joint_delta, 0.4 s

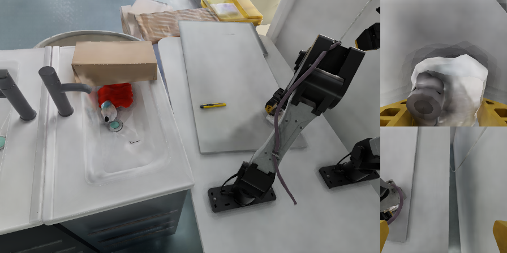R joints -13 77 98 -84 -6 -12, 275 -240 310, 45 1 -89, 1 -100 -1, 94. L joints -43 114 79 -59 0 13, 253 -37 35, -5 6 -100, -82 -57 0, 51. Camera -171 467 663, 55 -22 -81, -22 -97 11

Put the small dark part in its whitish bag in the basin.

R500500500500500500501 L500460589413502498459
